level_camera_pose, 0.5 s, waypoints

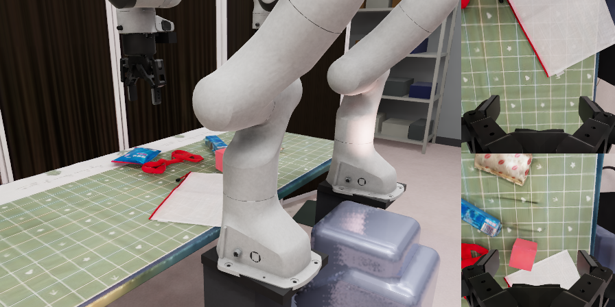R 112 162 1323, -1 100 -1, 77 0 -64, 85. L -210 169 945, 3 100 0, 76 -2 -65, 85. Camera 467, 0 31 95, 100 0 0
R528541581499600499577500436085 L447542486503600500576498435085

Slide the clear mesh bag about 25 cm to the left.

R516559575500600499570500429085 L456561492501600500581499441085
